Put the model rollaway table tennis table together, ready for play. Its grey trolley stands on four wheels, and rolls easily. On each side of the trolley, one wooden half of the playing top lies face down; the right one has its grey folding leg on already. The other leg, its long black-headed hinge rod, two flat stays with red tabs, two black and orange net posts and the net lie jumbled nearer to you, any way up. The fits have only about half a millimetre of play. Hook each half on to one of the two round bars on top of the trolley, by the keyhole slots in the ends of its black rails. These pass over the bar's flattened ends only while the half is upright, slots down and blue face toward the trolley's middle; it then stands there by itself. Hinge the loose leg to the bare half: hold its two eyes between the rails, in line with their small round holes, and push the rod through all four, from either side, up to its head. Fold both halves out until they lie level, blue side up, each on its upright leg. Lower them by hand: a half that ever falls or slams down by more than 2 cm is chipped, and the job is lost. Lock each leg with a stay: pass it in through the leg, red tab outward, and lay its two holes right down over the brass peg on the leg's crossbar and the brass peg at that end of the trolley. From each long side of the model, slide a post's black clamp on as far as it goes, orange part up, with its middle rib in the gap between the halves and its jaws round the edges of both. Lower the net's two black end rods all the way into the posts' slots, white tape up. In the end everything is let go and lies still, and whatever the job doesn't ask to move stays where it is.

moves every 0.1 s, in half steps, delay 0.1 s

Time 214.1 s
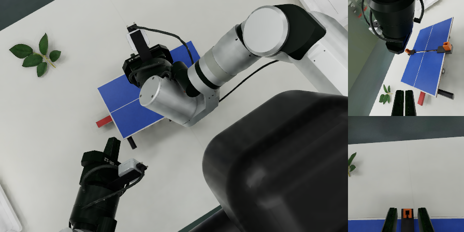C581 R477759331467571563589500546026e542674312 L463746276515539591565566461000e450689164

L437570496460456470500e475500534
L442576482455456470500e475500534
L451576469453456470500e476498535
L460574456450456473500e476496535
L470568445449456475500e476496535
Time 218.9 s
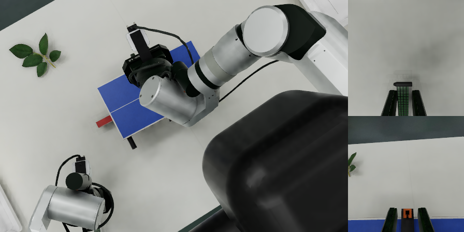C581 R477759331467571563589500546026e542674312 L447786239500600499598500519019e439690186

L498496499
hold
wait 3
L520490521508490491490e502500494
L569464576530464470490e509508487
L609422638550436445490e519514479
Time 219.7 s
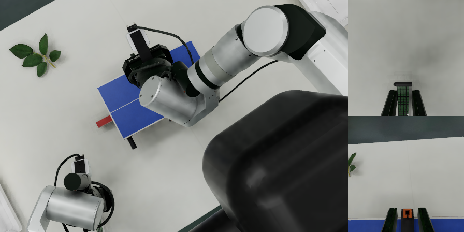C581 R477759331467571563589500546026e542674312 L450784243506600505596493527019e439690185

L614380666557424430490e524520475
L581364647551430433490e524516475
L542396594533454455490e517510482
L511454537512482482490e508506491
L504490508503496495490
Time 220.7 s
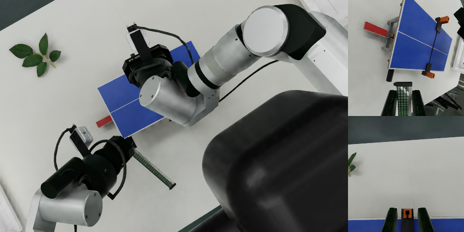C581 R477759330467571562589501546026e543674313 L470758274536577552555437556020e443693180

R528516449459538513500e521506512
R536516423442556518500e531508519
R539506403430568520500e539508522
R535488393426574520500e546508524
R528468391425576517500e549508524
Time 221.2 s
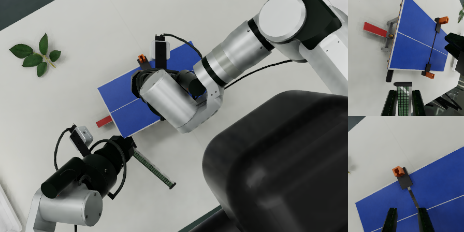C581 R484761312478591536597525496026e548675316 L470758274536577552555437555020e443693180

R521448398428572514500e550506522
R517438412436564509500e547504520
R514436430446554504500e542504517
R511446449460538502500e531502511
R508466471477522501500e520502506
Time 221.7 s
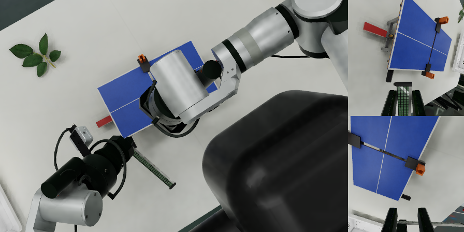C581 R489748289479597493574511433026e559676321 L470758274536577552555437555020e443693180

R504488491490510500500e511502502
hold
hold
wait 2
R503506492493506500500e503504499
R503516471475524497500e512516496
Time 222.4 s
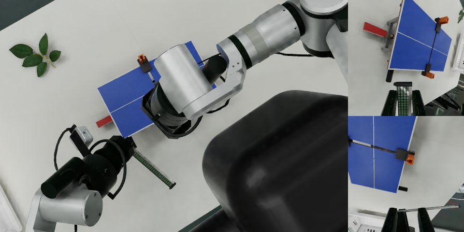C581 R489745286477597487568506427026e562677321 L470758274536577552555437555020e443693180

R503528446453550494500e526532491
R501534431432570493500e539546485
R497532430421584487500e550552481
R493528447418592482500e554552478
R485522465421592480500e553548476
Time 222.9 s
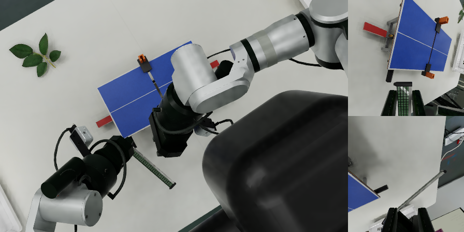C581 R488751271465582454518457411026e570685318 L470758274536577552555437555020e443693180

R487522487430584479500e549542475
R490518500445568482500e541532479
R497514508467542487500e527520485
R499506504488516497500e512508493
hold
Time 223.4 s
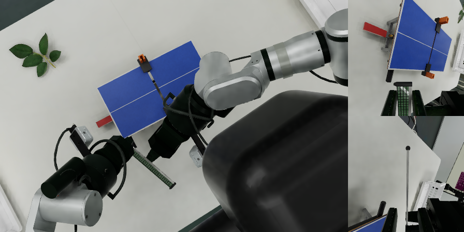C581 R485754269445563445466423446026e579693314 L470758274536577552555437555020e443693180

hold
hold
hold
R498506496
R494510491
R494506491
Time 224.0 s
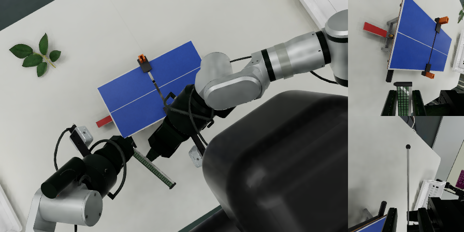C581 R485755269444562445466422447026e579694313 L470758274536577552555437555020e443693180

R494506491
R493506493
R492508490499500497500
R493506493
R495504494
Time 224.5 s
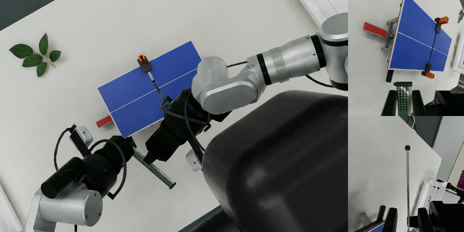C581 R483757267445563445465423448026e577695312 L470758274536577552555437555020e443693180

R495504494
R495504494
R495504494
R493504495
R493504495
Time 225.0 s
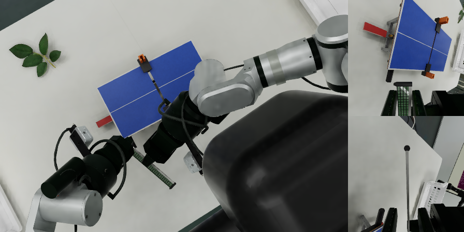C581 R482758266445563445464423448026e576696311 L470758274536577552555437555020e443693180

R495504494
R495504494
R495504494
R493504495
R495504494
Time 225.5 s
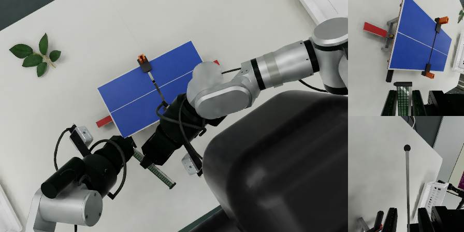C581 R481759265445563445464423447026e574696310 L470758274536577552555437555020e443693180

R495504494
R495502494
R495502497502500501474
R498500499502500501474
R498498499500500500487
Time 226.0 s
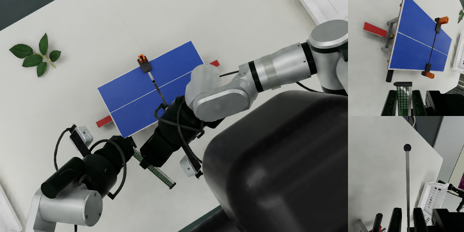C581 R480760264445563445465423447008e573697310 L470758274536577552555437555020e443693180

hold
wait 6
L500500500500500500515
L500500500500500500515
L500500500500500500513
hold
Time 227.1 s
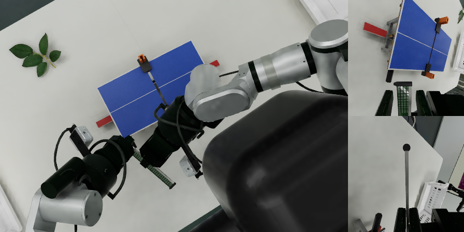C581 R480760264445563445465423447003e573697310 L470758274536577553555437555032e443693180

hold
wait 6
L487480487e491482484
L469444460e475448459
L467434453e471436454
L482464473e484462474
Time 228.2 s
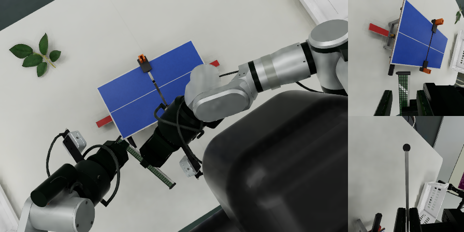C581 R480760264445563445465423447003e573697310 L467751270536577553554437555033e441689176

L497490493
hold
hold
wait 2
R502500511503502495499
R503500524505504489499
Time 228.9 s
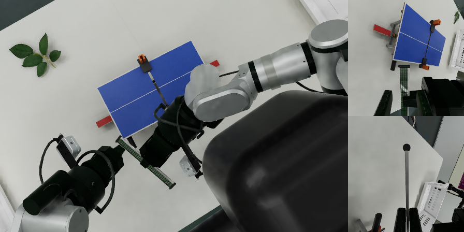C581 R480760264445563445464423447003e573696310 L466748267536577552555437555033e439684173

R505498532507504486499
R503500521507502490499
R503498521507502493499
R505500525506504487499
R505498532507504486499
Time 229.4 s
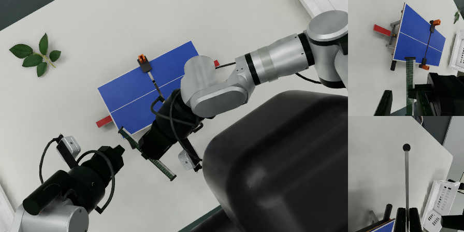C581 R481760270450571450454430445003e571693313 L466748267536577553555437555033e439684173

R502498533509504487499
R502500528508504488499
R502500528508504488499
R506500531509506487499
R503498534509506487499
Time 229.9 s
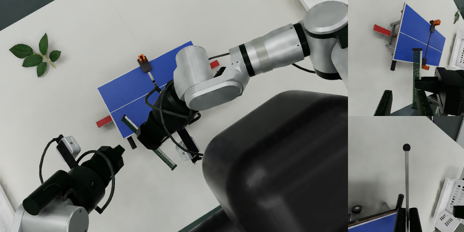C581 R482760277458580457444440443003e568689316 L466748267536577553555437555033e439684173

R503498531509506487499
R501500527507506490499
R502500526508504491499
R504500529509506487499
R503498531509506487499
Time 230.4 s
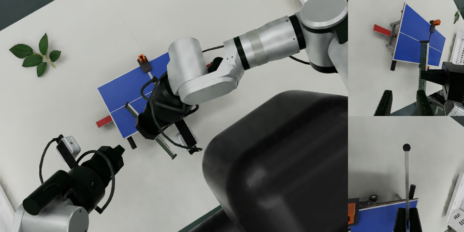C581 R483760284465587465435450442003e565685317 L466748267536577553555437555033e439684173

R503498531509506487499
R502498526507506490499
R501498527508506491499
R504500529511506488499
R503498531511506488499
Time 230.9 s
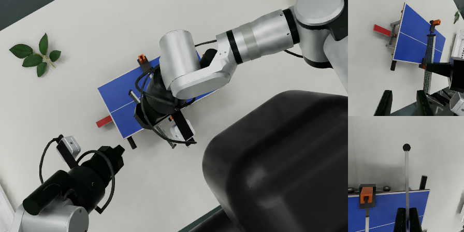C581 R484759291473592473427462443003e561682318 L466748267536577553555437555033e439684173

R501498530511506488499
R502498526507506490499
R502498526507506490499
R504498529510508490499
R501498530511508488499
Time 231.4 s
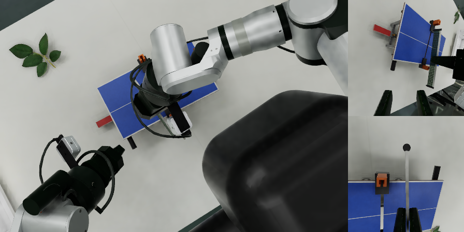C581 R485759298481596481421474445003e557679318 L466748267536577553555437555033e439684173

R502498528511506488499
R502498526508506491499
R501500523508504491499
R503500524508504491499
R501498520507504493499
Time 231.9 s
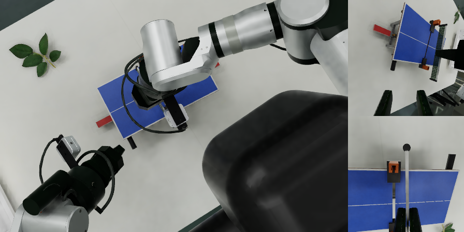C581 R486759304489599490416486447003e553676318 L466748267536577553555437555033e439684173

R501500520506506495499
R500500517506504495499
R501500516506504495499
R503500514505504496499
R501500513505502496499
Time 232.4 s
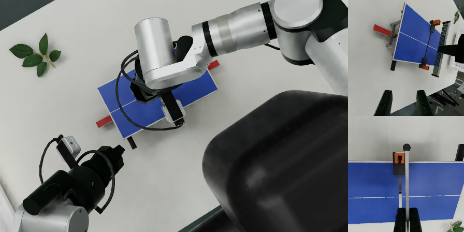C581 R486758308494600495414493450003e550675317 L466748267536577553555437555033e439684173

R500500510
R500502507502502497499
R502504508
R500504507502502497499e490488500
R501504506e490488500
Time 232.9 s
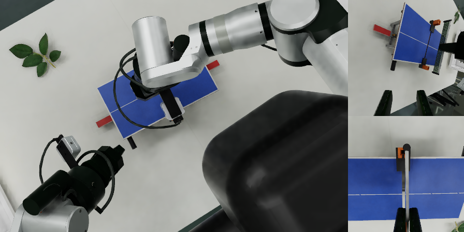C581 R487759310497600497413496451003e549675316 L466748267536577553555437555033e439684173

R500504507504502498499
R502506508
R502506508504502498499
R502504508
R501504503
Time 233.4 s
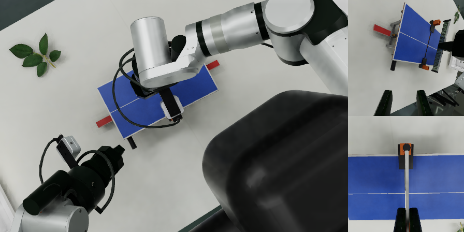C581 R487760312499600500412499453003e547674316 L466748267536577553555437555033e439684173

R501506503
R499508502
R500510500
R502508501
R502504501
